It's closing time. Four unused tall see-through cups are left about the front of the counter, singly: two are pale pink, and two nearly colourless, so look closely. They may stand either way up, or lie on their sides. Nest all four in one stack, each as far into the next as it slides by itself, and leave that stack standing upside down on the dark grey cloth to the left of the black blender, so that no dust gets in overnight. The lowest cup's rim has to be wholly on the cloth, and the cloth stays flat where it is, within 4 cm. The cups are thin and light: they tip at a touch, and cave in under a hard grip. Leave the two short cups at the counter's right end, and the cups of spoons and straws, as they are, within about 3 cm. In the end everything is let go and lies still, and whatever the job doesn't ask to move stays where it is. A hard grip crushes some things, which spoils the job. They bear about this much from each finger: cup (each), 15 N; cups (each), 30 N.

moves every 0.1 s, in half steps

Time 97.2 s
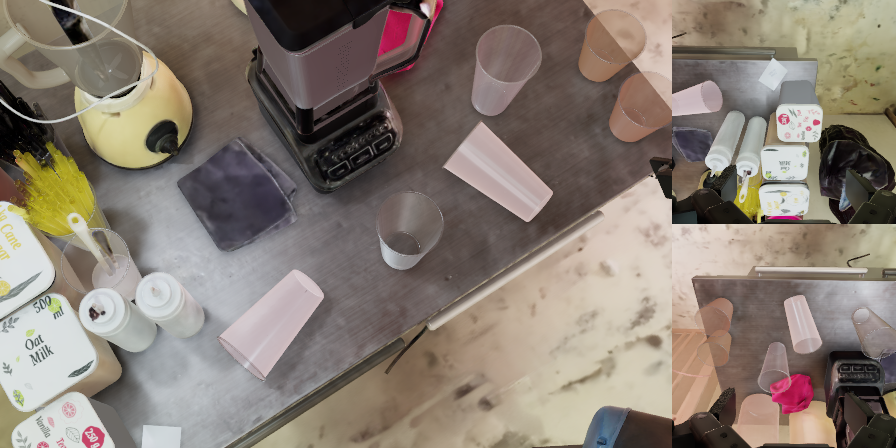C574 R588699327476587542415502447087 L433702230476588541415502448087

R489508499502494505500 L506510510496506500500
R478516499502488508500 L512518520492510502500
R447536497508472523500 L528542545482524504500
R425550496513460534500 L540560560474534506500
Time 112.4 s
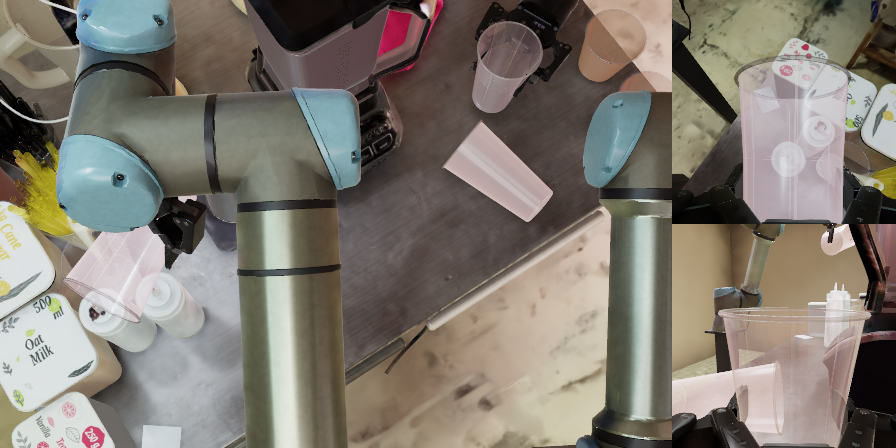C574 R557778383443512419418500557069 L444714304483593466410500543074

R500436500
R500454500
R500476500
R500488500
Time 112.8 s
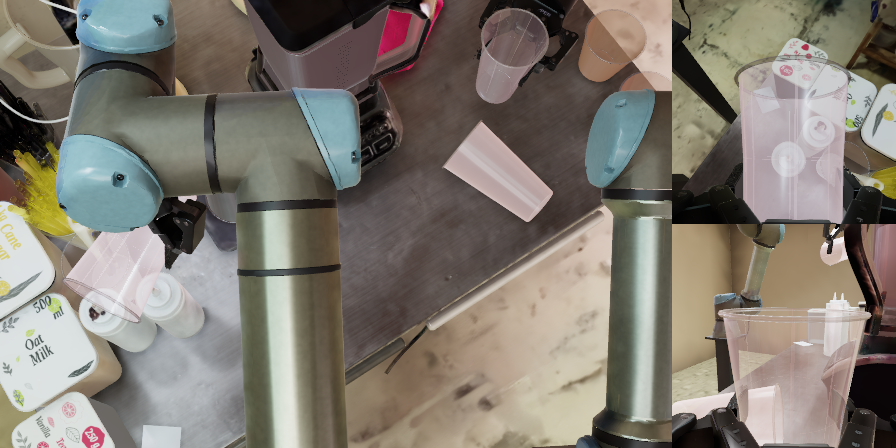C574 R557771383443512419418500557069 L444714304483593466410500543074

R498494499
R498494499
R498494499
R500496500
R500496500
hold
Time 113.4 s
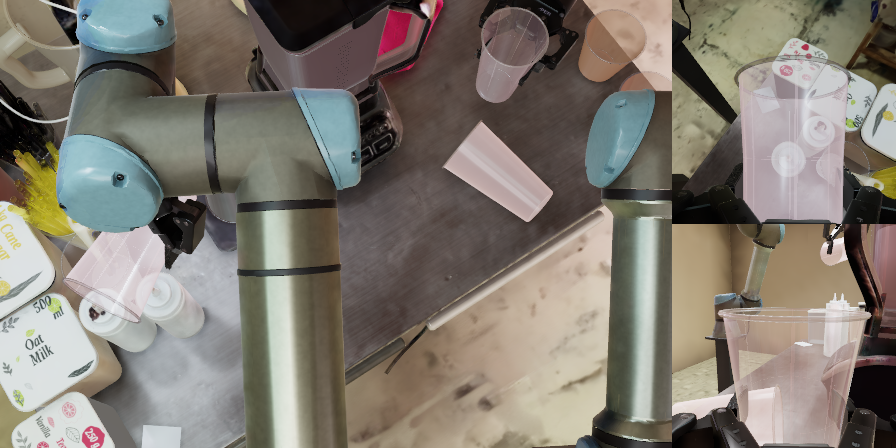C574 R557771383443512419418500557069 L444714304483593466410500543074

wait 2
R501490494501502498500
R502478488501502494500
R500452466501506485500
R502434451499508477500
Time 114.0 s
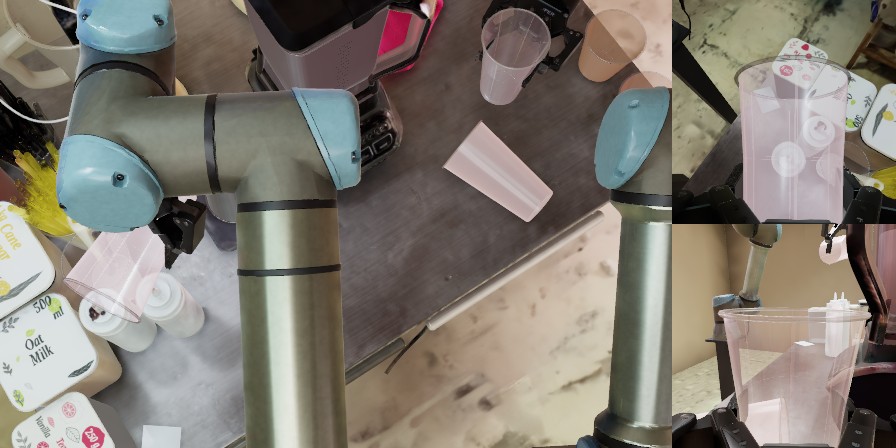C574 R557765379442515420419506559069 L444714304483593466410500543074

R492416418496514470500
R485414401493516467500
R467416384487522466500
R453422384481524467500
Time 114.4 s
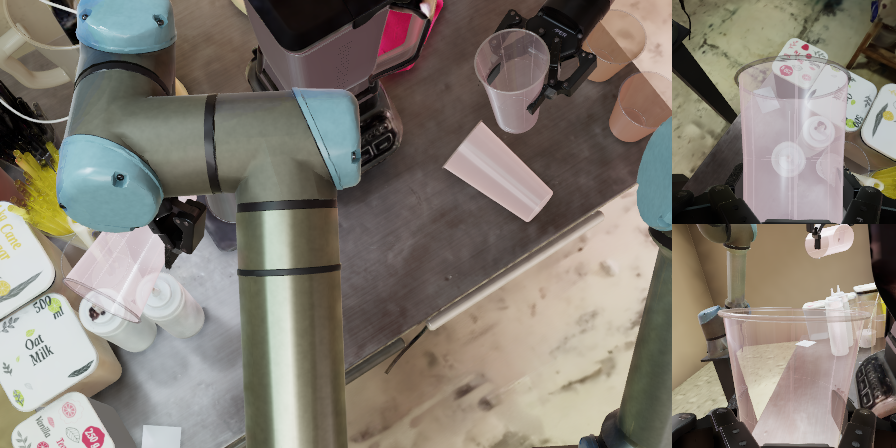C574 R553749360438523425430526566069 L444714304483593466410500543074

R429430387470530470500
R416432394465534472500
R397440408455538474500
R385442418452540476500
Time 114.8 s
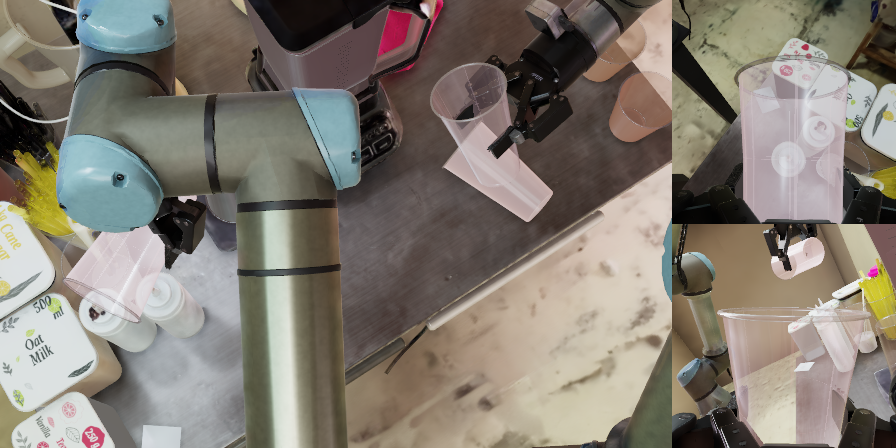C574 R540738343428519433449550570069 L444714304483593466410500543074

R373452432446542478500
R369454439443544479500
R367462447434546478500
R367466451431548481500
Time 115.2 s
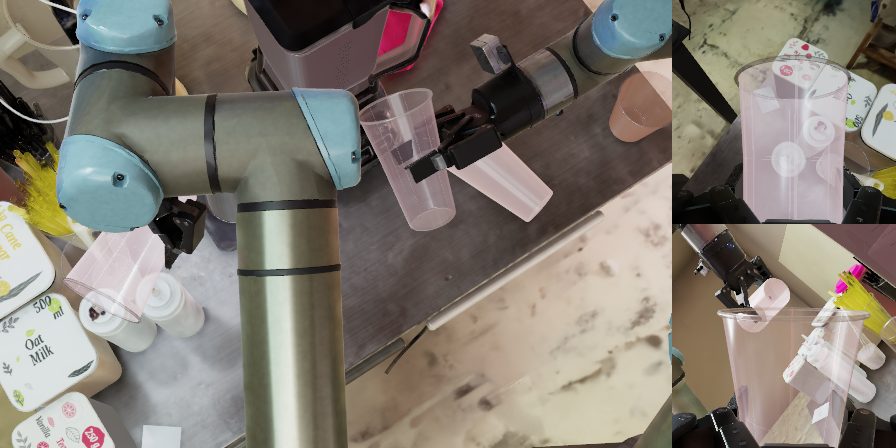C574 R513728330412507453479583552069 L444714304483593466410500543074

R375476458423552483500
R384482462416554487500
R407496475411556488500
R423504483407554491500
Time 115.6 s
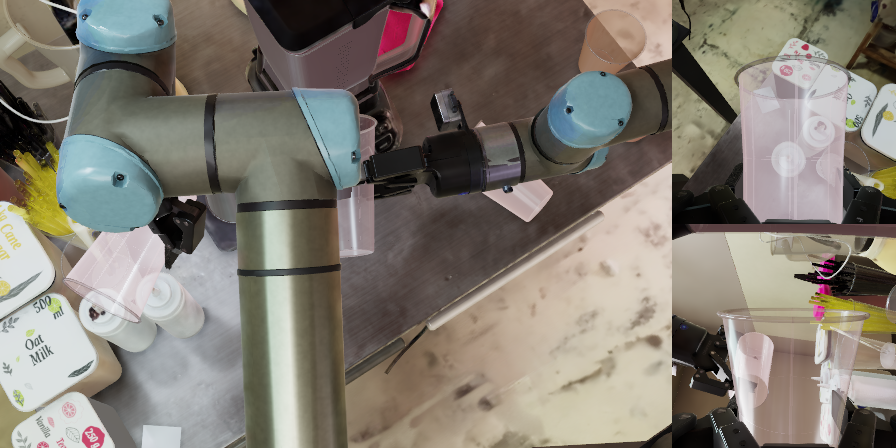C574 R492726323401499485498600504069 L444714304483593466410500543074

R447520497407556495500
R459530505408556498500
R475544516410560503500
R480552524410560506500
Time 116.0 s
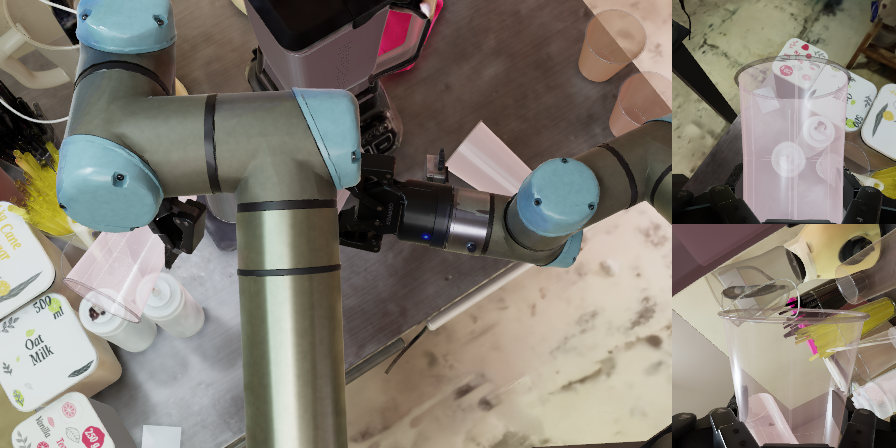C574 R485730324402501518493589455069 L444714304483593466410500543074

R485554535417566514500
R482550542426568519500
R464524551444568533500
R444500558459564542500
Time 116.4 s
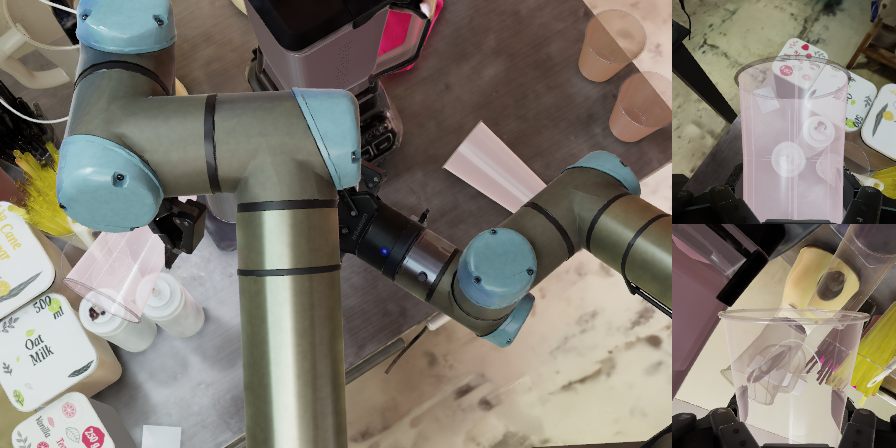C574 R480738333420506560451552430069 L444714304483593466410500543074

R413478569472558556500
R398474575477554563500
R398486572483546561500
R409502563484540555500
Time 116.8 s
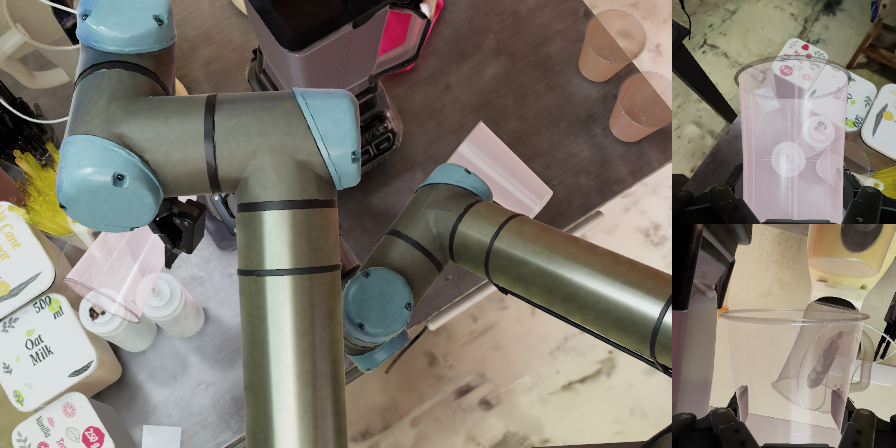C574 R465734344442492581419521445069 L444714304483593466410500543074

R438516544488528539500
R459516526492518527500
R484512512498508512500
R493506505500504504500
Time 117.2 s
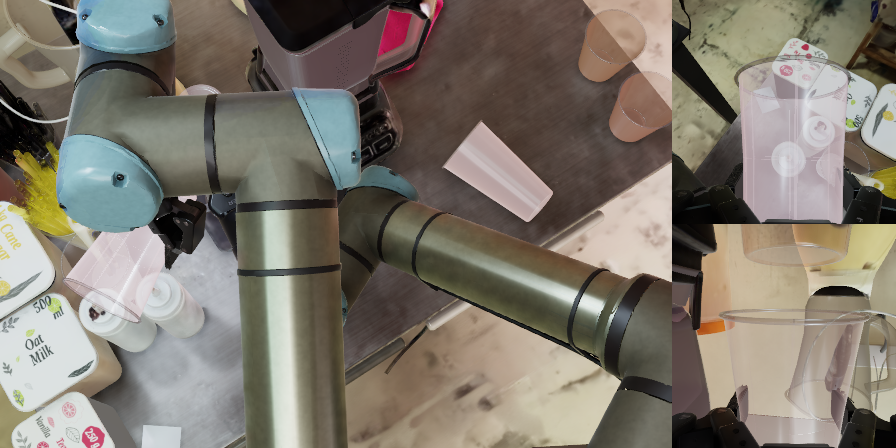C574 R456736350456486589410501456069 L444714304483593466410500543074

hold
hold
hold
hold
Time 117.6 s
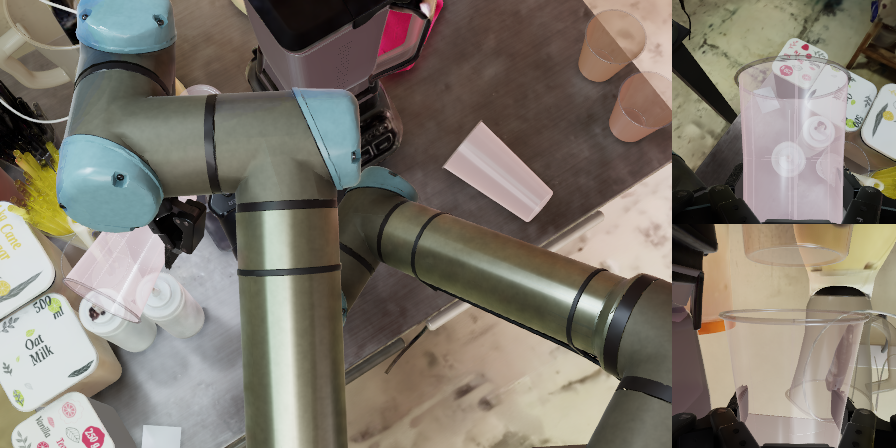C574 R456736350457486589410502456069 L444714304483593466410500543074

hold
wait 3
R500508500
R501518498
R502542496
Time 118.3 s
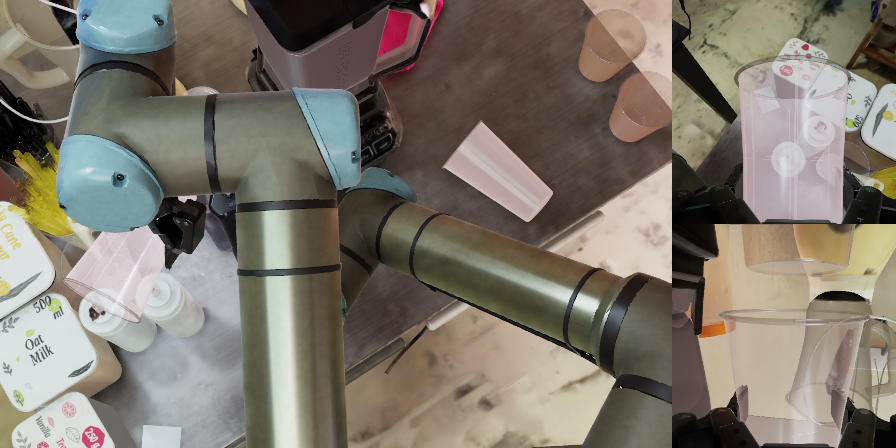C574 R456738350457486589410502457069 L444714304483593466410500543074

R503560495
R502584496
R501594498
R500596500
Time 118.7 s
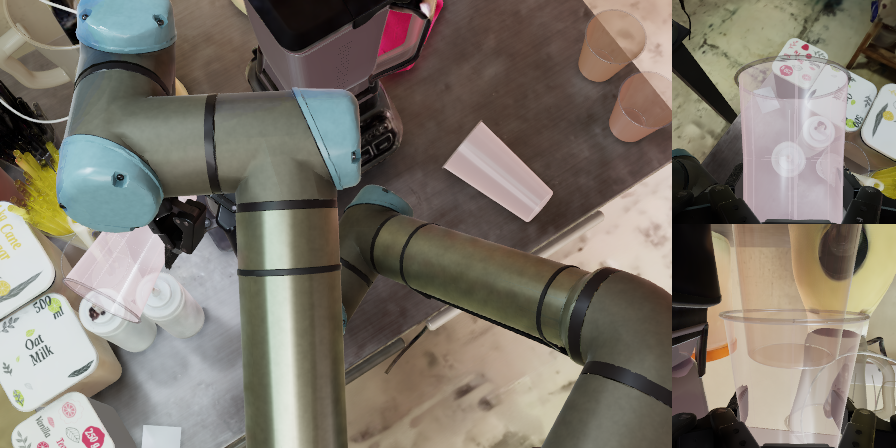C574 R456754350457486589410502457069 L444714304483593466410500543074

R500584500
R500566500
R502552501
R502534501
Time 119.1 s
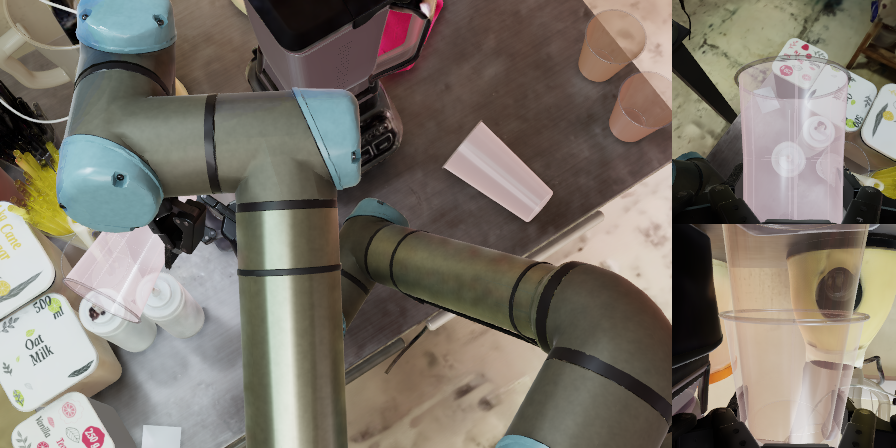C574 R456766350457486589410502457069 L444714304483593466410500543074

R502526501
R501514503499500502518
R501508503499500502518
R501502503500500500517
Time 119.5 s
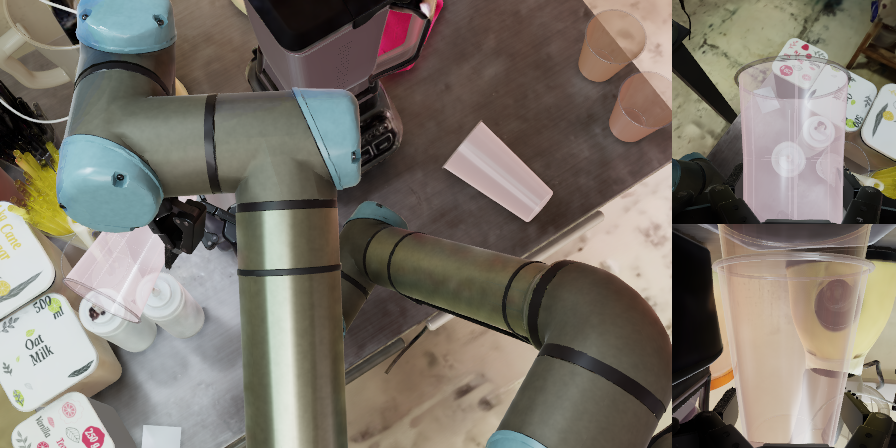C574 R456768350457487589410501456085 L444714304483593466410500543074

hold
hold
hold
hold
R507498488
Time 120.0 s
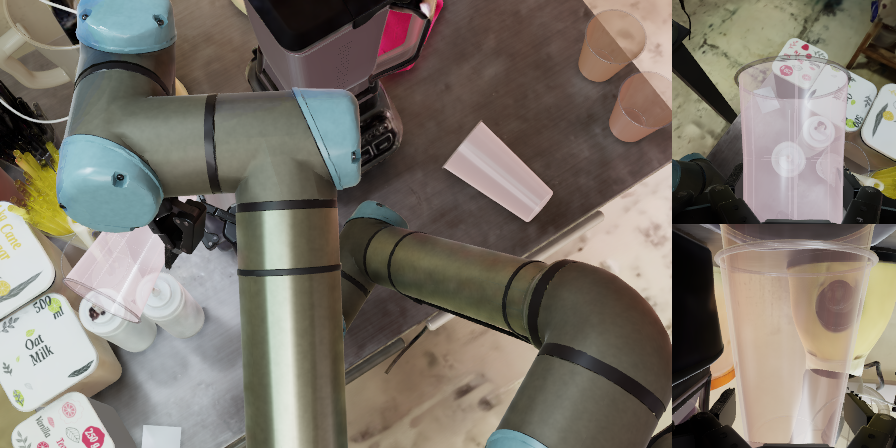C574 R456769350457487589410502457087 L444714304483593466410500543074

R512496474
R528486440 L501504510507498499500
R538478416 L502508517513496500500
R552482408472488514500 L506518535531492501500
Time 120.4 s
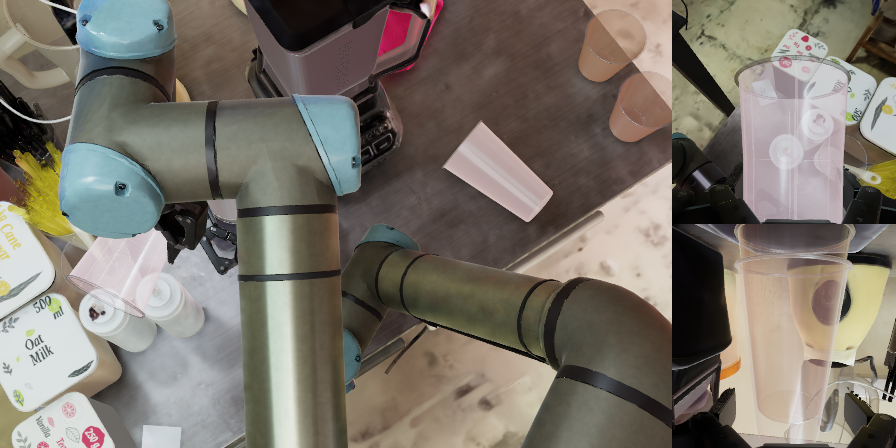C574 R462767339456488589410500456087 L445716307484594471409497542074

R557488419445476527500 L508522548546488504500
R585500444420480539500 L514526567562486504500
R609508463417492540500 L516526577569484503500
R633512494417510540500 L516524579572482500500
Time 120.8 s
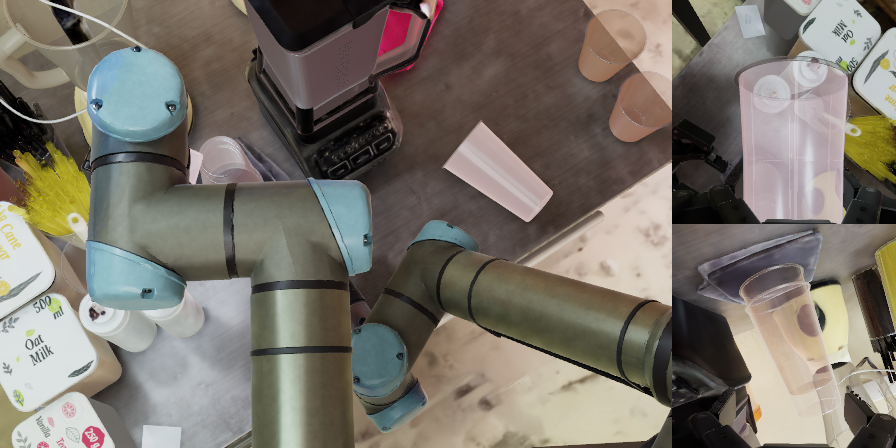C574 R478768329447518583419459458087 L447721319483598508406481529074

R639510511420520539500 L518522576572482498500
R642508527421530537500 L518516571571484495500
R640508528423536538500 L518512569572486493500
R636508530425542539500 L518508564569486490500
